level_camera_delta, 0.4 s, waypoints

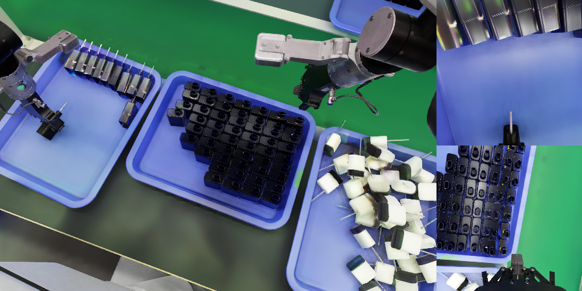R 163 556 322, -25 93 27, 17 -24 96, 0. L -408 719 326, -5 99 -10, 87 0 -49, 23. Camera 763, 0 94 35, 100 0 0

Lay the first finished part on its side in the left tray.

R549568440494460477500 L499505500499500502477
